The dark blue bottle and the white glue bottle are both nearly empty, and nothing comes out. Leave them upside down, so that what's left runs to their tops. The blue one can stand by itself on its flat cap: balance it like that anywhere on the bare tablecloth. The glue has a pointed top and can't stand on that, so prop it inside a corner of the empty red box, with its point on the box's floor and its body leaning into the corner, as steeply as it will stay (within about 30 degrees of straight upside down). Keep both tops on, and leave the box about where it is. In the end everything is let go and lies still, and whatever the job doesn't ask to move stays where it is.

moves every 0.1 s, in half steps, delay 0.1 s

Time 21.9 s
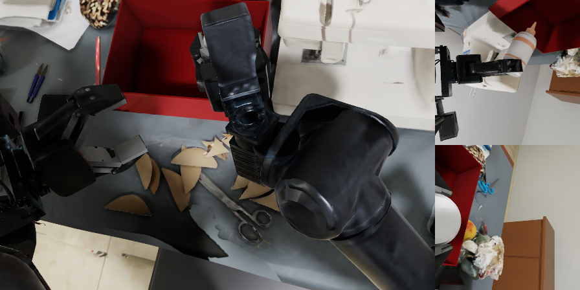C573 R480623321477542588597508522055e543626215 L459602285582527551509407536089e368627197

R502538489
R503530491
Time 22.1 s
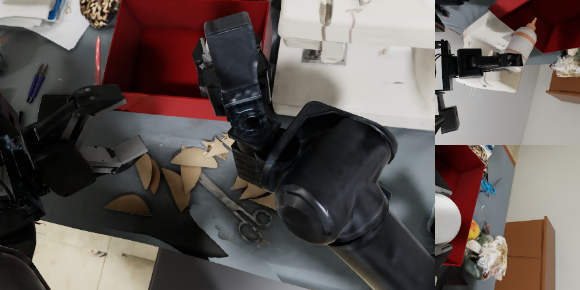C573 R481626321477542588597508522055e543626213 L459602285582527551509407536089e368627197

R501530492
R501532494
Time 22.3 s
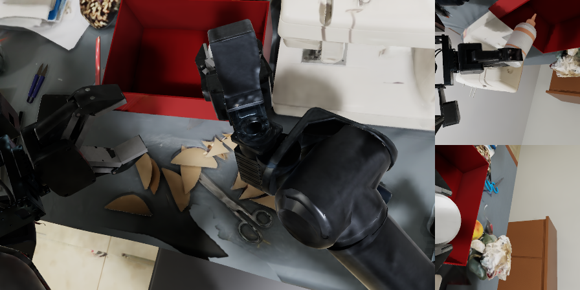C573 R481629320477542588597508522055e544626211 L459602285582527551509407536089e368627197

R503538491
R502538489
